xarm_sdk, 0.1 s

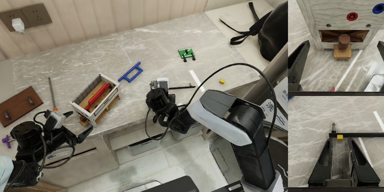R 459 -181 12, 84 -21 -50, -24 -97 0, 23. L 416 145 46, 56 -73 -39, -79 -61 0, 100. Camera 81 10 675, 49 -16 -85, -31 -95 0
right.set_servo_cartesian([459.3, -180.7, 12.0, 179.9, -60.0, -13.8])
right.set_gripper_position(190)
left.set_servo_cartesian([415.7, 144.5, 46.1, 179.7, -67.1, -52.2])
left.set_gripper_position(846)

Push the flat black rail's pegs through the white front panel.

right.set_servo_cartesian([463.7, -182.6, 9.1, 179.8, -60.3, -13.4])
right.set_gripper_position(197)
left.set_servo_cartesian([415.7, 144.4, 46.1, 179.6, -67.1, -52.2])
left.set_gripper_position(848)
